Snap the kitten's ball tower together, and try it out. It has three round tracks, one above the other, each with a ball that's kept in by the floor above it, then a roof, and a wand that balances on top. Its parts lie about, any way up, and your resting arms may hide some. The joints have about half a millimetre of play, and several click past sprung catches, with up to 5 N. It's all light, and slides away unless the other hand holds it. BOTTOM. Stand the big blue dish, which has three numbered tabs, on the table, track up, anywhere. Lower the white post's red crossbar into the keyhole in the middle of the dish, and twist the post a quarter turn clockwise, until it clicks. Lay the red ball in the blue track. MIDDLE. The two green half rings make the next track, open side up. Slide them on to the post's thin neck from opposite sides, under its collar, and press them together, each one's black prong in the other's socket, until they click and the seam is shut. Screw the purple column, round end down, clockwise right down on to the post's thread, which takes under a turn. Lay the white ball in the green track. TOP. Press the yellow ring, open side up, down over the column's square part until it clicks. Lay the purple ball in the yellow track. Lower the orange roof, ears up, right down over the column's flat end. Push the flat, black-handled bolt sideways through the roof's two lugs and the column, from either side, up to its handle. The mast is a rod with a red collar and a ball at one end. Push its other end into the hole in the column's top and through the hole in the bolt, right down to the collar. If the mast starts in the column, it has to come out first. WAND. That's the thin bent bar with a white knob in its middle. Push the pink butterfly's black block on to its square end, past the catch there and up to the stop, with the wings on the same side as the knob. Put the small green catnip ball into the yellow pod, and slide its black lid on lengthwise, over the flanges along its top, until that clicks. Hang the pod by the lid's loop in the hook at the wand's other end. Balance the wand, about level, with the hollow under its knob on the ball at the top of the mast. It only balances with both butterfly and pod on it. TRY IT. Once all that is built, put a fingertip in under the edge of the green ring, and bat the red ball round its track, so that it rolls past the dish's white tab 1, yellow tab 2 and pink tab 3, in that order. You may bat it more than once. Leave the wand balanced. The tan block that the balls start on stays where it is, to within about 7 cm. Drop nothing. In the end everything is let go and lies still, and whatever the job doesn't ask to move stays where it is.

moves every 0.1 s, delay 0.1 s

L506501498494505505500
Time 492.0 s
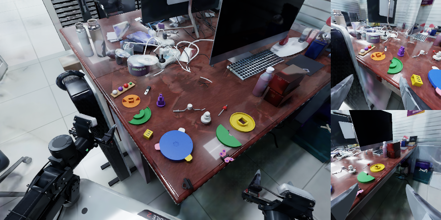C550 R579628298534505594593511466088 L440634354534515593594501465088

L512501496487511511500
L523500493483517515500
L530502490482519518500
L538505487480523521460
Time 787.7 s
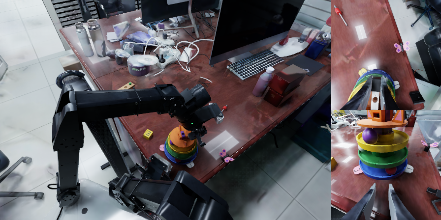C550 R502657322556534576580502440025 L532635342550586513522501403018

R507491511
R508496513
R506498512
R504496510
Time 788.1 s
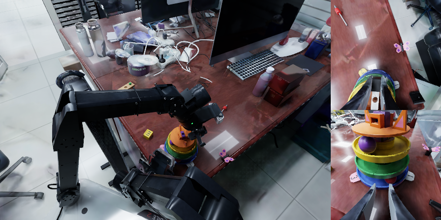C550 R505657325556534576580501440025 L532635342550586513522501403018

R502497506
R501499504
R501502501
R500505500
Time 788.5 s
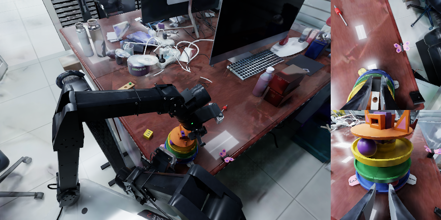C550 R506657327556532577581501441025 L532635342550586513522501403018

R500504500
R500507500
R499510499
R499512499
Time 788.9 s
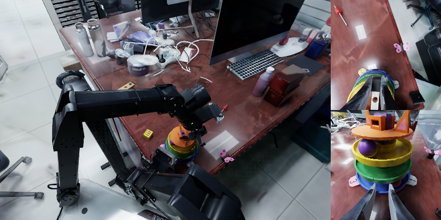C550 R506657327556529578581501441025 L532635342550586513522501403018

R499512498497500502500
R499512498496500503500
R499512498496501503500
R499512497495501503500
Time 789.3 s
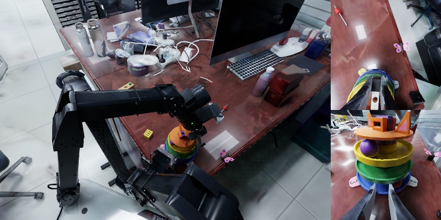C550 R506657328556527578581500442025 L532635342550586513522501403018

R500511497495501503500
R500512497495501504500
R500512497495500504500
R500512497495500504500
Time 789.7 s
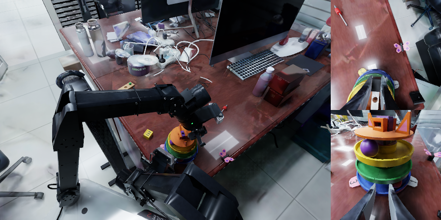C550 R506657328556526578581500442025 L532635342550586513522501403018

R499512497495501504500
R499512497494501504500
R500512497495501503500
R500512497495501503500
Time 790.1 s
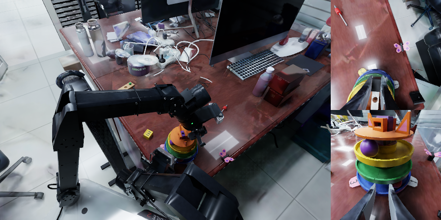C550 R506657328556527578581500442025 L532635342550586513522501403018

R500512497495501503500
R500512497495500504500
R500512497495500504500
R499512497494501504500
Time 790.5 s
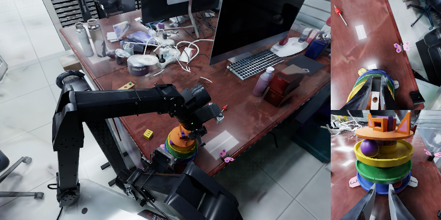C550 R506657328556526579581500442025 L532635342550586513522501403017

R499512497494501504500
R500512497495501504500
R500512497495501503500
R500512497495500503500
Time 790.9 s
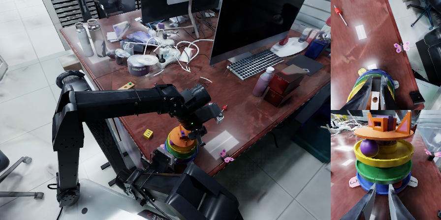C550 R506657328556527578581500442025 L532635342550586513522501403017

R500512497495500503500 L501501502
R499512497495501504500 L502501503
R499512497495501504500 L502501506
R500512497495501504500 L500501507500501500490
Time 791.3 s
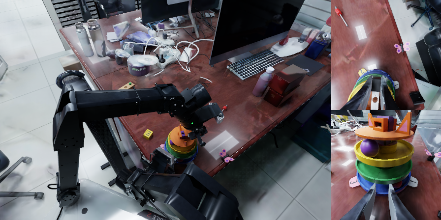C550 R506657328556527578581500442025 L532635343550586513522501403017

R500512497495501504500 L499501505
R500512497495501503500 L500501502
R500512497495500503500
R500512497495500503500
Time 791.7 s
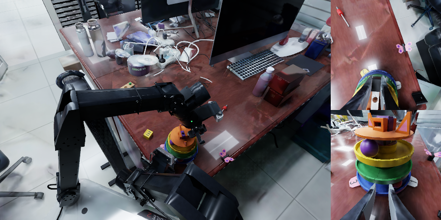C550 R506657328556526578581500442025 L532635344550586512522501402017

R499512497495501504500
R499512497494501504500
R500512497495501504500
R500512497495501504500
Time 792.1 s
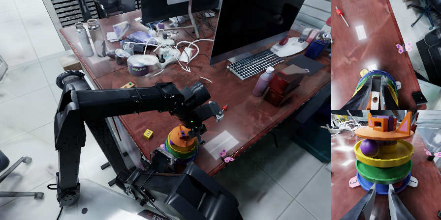C550 R506657328556527578581500442025 L532636344550586512522501402017

R500512497495501504500
R500512497495501504500 L500499500
R500512497495500504500 L499499500
R500512497495500504500 L496500500
R499512497495501504500 L494500499
R499512497494501503500 L492499499
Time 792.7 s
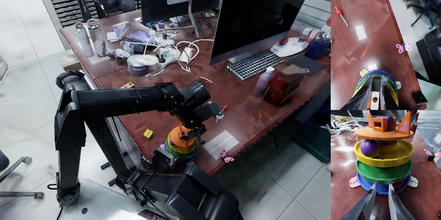C550 R506657328556526579581501442025 L531636343549586512521501402017

R500512497494501503500 L492497499
R500512497495501504500 L490499499
R500512497495501504500 L489500499
R500512497495500504500 L491501498
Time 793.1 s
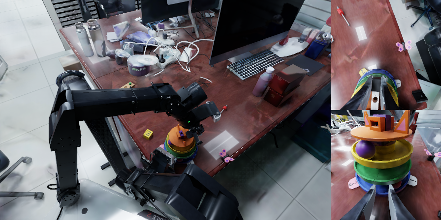C550 R506657328556527578581500442025 L529635344551585513522502402017

R499512496495500504500 L494501498
R499512496495501504500 L495502498
R499512496494501504500 L495502498
R499512496494500503500 L495502498
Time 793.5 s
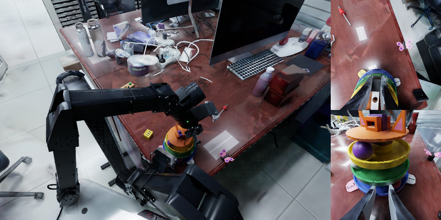C550 R506657328556527578581501441025 L529635344551585513522502402017

R499512496495500503500 L495502498
R499512496495500503500 L495502497
R499512497495501504500 L495502497
R499512497494501504500 L495502498
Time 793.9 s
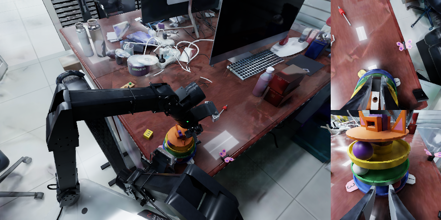C550 R506657328556526578581501442025 L529635344551585513522502402017

R499512496494500503500 L495502498
R499512496495500503500 L495502498
R499512496495500504500 L495502497
R499512496495501504500 L495502497
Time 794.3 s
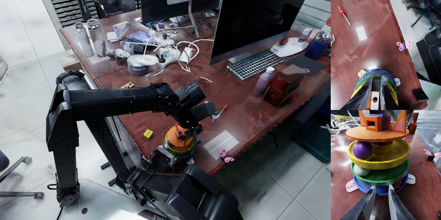C550 R506657328556526578581500442025 L529635344551585513522502402017

R499512496494501504500 L496502498
R499512496494500504500 L496502498
R500512497495500503500 L496502498
R499512497495500503500 L496502498
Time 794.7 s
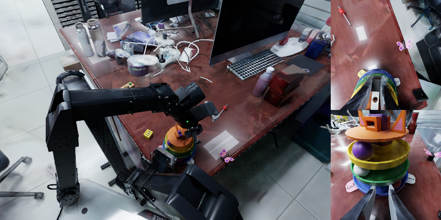C550 R506657328556526579581500442025 L529635344551585513522502402017

R499512497494501504500 L496502498
R499512496494501504500 L496502498
R499512496495501504500 L496502498
R499512496495500503500 L497502498
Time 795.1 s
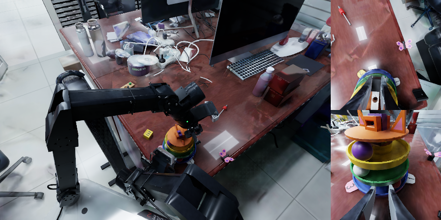C550 R506657328556527578581501441025 L529635343551585513521502402017

R499512496495500503500 L498502499
R499512497495500503500 L498502499
R499512497495500503500 L498501499
R499512496495500503500 L498501499
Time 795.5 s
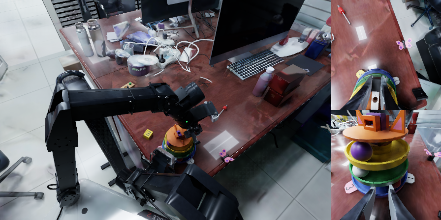C550 R506657328556526578581500442025 L528635343551585513521502402017

R499512496495501504500
R499512497495501504500 L499501499
R499512496494500503500 L499500502500497500490
R499512496495500503500 L500499505500494499490
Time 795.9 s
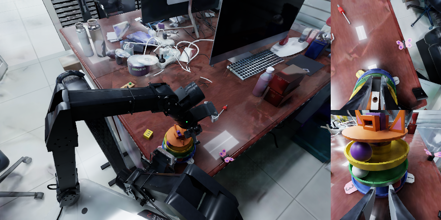C550 R506657328556526578581500442025 L528635343551585513522501402017

R499512496495500504500 L500499507501492498490
R499512496495501504500 L501498509501491498490
R499512496494501504500 L501497510501490498490
R499512496494500504500 L501496510501491498490
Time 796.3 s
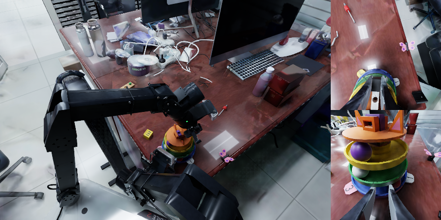C550 R506657328556526578581501441025 L528635345550585517531501405017

R499512496494500503500 L502496508502494498490
R499512496494500503500 L502497506502497498490
R499512496494500504500 L503497504
R499512496494500504500 L503497504
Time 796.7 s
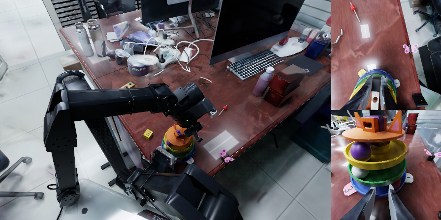C550 R506657328556526579581501442025 L528635346550585519534501406017

R499512496494501504500 L503497504
R499512496494501503500 L502497504
R499512496494500503500 L502497504
R499512496495500503500 L503497504
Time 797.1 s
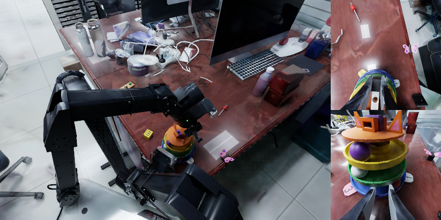C550 R506657328556527578581500441025 L528635346550585519534501406017

R499512496495500503500 L503497504
R499512496495500504500 L502497503
R499512496495500504500 L503497504
R499512496494501504500 L503497504
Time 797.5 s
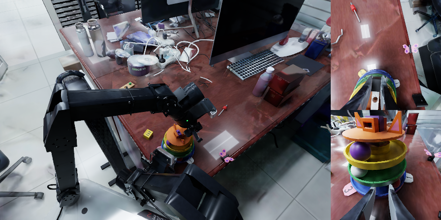C550 R506657328556526579581501442025 L527635346550585519535501406017

R499512496494501504500 L503497504
R499512496494500503500 L502497504
R499512496495500503500 L502497503
R499512496495500503500 L503497503
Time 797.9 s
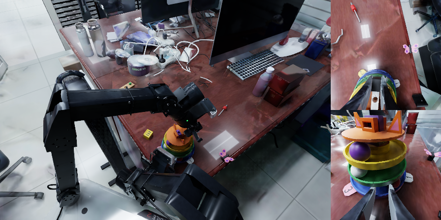C550 R506657328556526578581501442025 L527635346550585519535501406017

R499512496494500503500 L503497503
R499512496494500503500 L502497503
R499512496494500504500 L503497503
R499512496494501504500 L503497503
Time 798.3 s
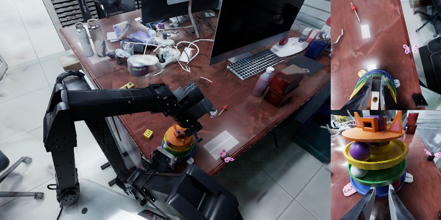C550 R506657328556526578581500442025 L527635346550585519535501406017

R499512496494501504500 L503497503
R499512496495500503500 L503497503
R499512496495500503500 L503497503
R499512496495500503500 L503497503
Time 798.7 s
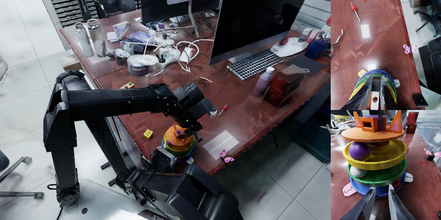C550 R506657328556526578581501442025 L527635346550585519535501406017

R499512496494500503500 L503497503
R499512496494500503500 L502497503
R499512496494500503500 L502498502
R499512496495500503500 L502498501
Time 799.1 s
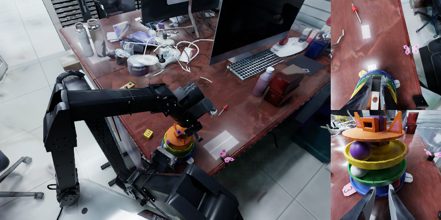C550 R506657328556526578581501442025 L528635347550584520535501406017

R499512496495500504500 L502498501
R499512496494501504500 L502498501
R499512496494501504500 L502498501
R499512496494500503500 L502498501
R499512496495500503500 L502499501
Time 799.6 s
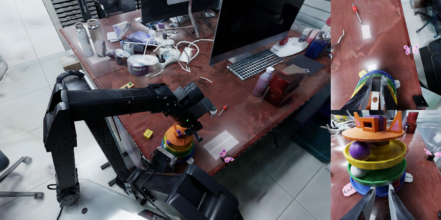C550 R506657328556527578581501441025 L528635347550584521536502407017

R499512496495500503500
R499512496494500503500
R499512496494500503500
R499512496495500503500 L500499503499498499490
R499512496495500503500 L499500506498495499490
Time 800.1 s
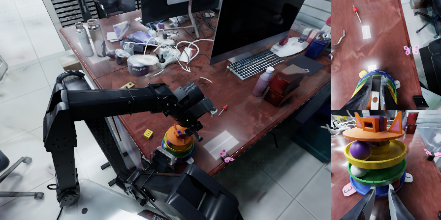C550 R506657328556526578581501442025 L528634347550584521536502407017

R499512496494500503500 L499500507498495500490
R499512496494500503500 L499501504499497500490
R499512496494501503500 L498503501
R499512496494501504500 L498504500
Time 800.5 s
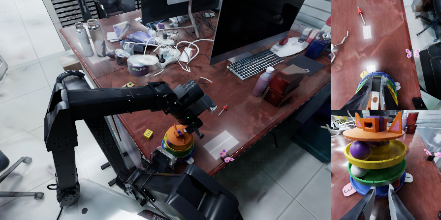C550 R506657328556526578581501441025 L528634349550584522540500408017

R499512496494500503500 L499503500
R499512496495500503500 L499503500
R499512496495500504500 L499503500
R499512496495500504500 L499503500
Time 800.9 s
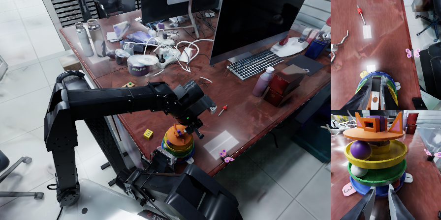C550 R506657328556526578581500442025 L528634349550584522540500408017

R499512496494500504500 L499503500
R499512496494501504500 L499503500
R499512496494501504500 L499502500
R499512496494500503500
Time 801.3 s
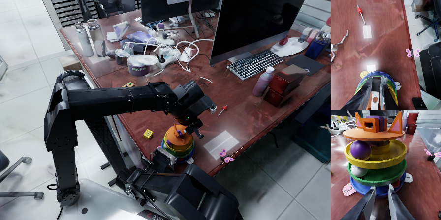C550 R506657328556527578581501441025 L528634349550584522540500408017

R499512496495500503500
R499512496495500503500
R499512496494500503500
R499512496494500503500
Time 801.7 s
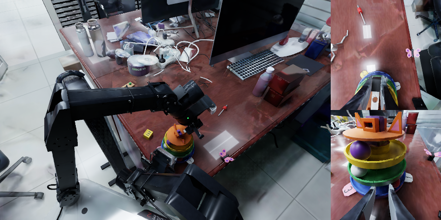C550 R506657328556526578581501441025 L528634349550584522540500408017

R499512496494500503500
R499512497494500504500 L498503500500500502490
R499512497494501504500 L498505500499500503490
R499512496494501504500 L498504500
R499512496495501504500
R499512496495500503500 L500498500
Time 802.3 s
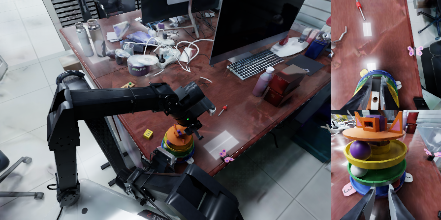C550 R506657328556527578581501441025 L527636349547585521540500409017

R499512496495500503500 L501498500
R499512496495500503500 L501498500
R499512496495500503500 L501497500
R499512496495500503500 L501497500
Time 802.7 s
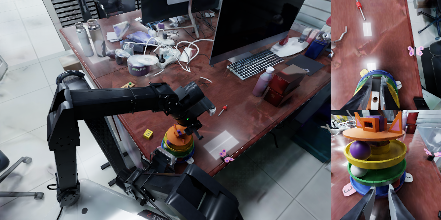C550 R506657328556526578581501441025 L527636349547585521540500409017

R499512496494500503500 L501498500
R499512496494500503500
R499512496494500503500
R499512496494500503500
R499512496494500503500 L500498499
R499512496495501504500
R499512496495501504500 L501498499
R499512496494500503500 L501497499
R499512496494500503500 L499497498
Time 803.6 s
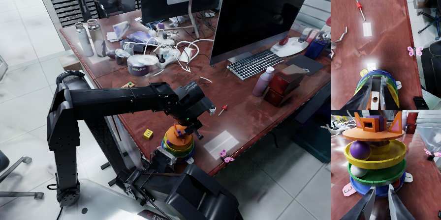C550 R506657328556526578581501441025 L527635349548585521540500409017

R499512496494500503500 L496499497
R499512497495500503500 L493499496
R499512497495500503500 L493498495
R499512496495500504500 L492499495
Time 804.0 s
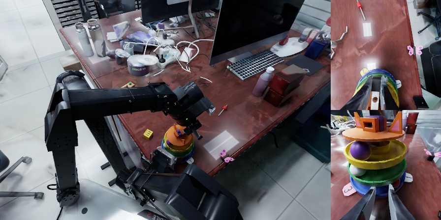C550 R506657328556526578581500442025 L526635348548585521540500409017

R499512496494501504500 L492500496
R499512496494501504500 L495499497
R499512496494501504500 L498499498
R499512497495500503500 L499499498
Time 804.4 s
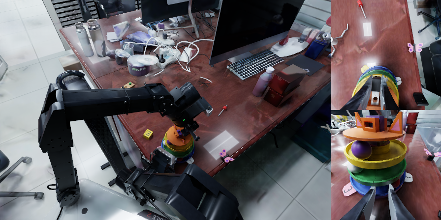C550 R506657328556527578581501441025 L524635347548585521541500409017

R499512497495500503500 L499499498
R499512497495500503500 L499500498
R499512496495500503500 L499499498
R499512496495500504500 L499499498
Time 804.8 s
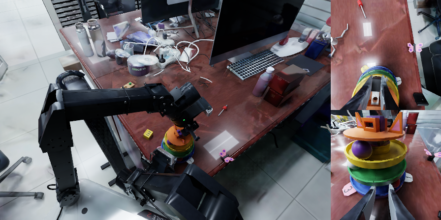C550 R506657328556526578581500442025 L524635347548585521541500409017

R499512497495501504500 L499499498
R499512497494501504500 L499499498
R499512496494501504500 L499499498
R499512496495500504500 L499499498
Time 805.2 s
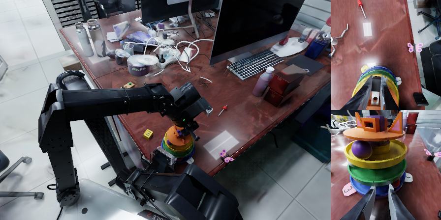C550 R506657328556527578581501441025 L524635347548585521541500409017

R499512496495500503500 L499499498
R499512497494500503500
R499512497494500503500
R499512496494501504500
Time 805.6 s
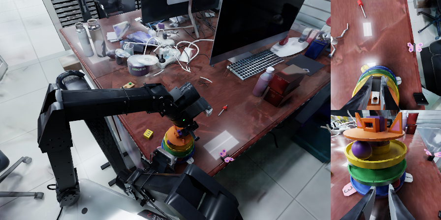C550 R506657328556526579581501442025 L524635347548585521541500409017

R499512496494501504500
R499512496494500504500
R499512496495500503500
R499512497495500503500
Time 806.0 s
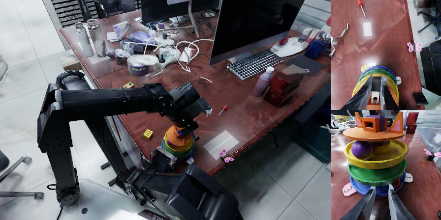C550 R506657328556526578581501442025 L524635347548585521540500409017

R499512497494501503500
R499512497495501504500
R499512496495500504500
R499512496495500504500
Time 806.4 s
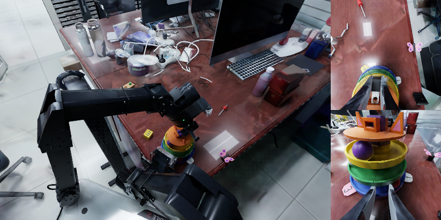C550 R506657328556526578581500442025 L524635347548585521540500409017

R499512497494500504500
R499512496494501504500
R499512496494501504500
R500512496495501504500
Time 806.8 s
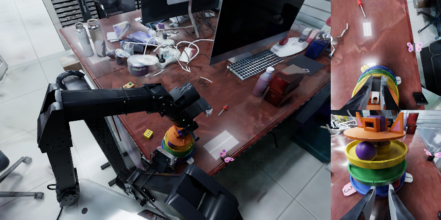C550 R506657328556527578581500441025 L524635347548585521540500408017

R499512496495500503500
R499512497495500503500
R499512497495500503500
R499512496495500503500
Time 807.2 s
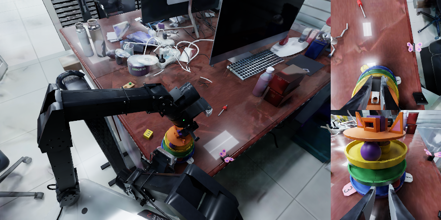C550 R506657328556526578581500442025 L524635347548585521540500408017

R499512496495501504500
R499512497494501504500
R500512496494500503500
R499512496495500503500
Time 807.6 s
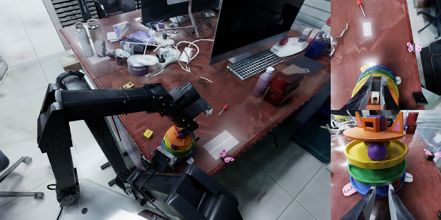C550 R506657328556526578581500442025 L524635347548585521540500408018

R499512497495500504500
R499512497494501504500
R499512496494501504500
R499512496494501504500
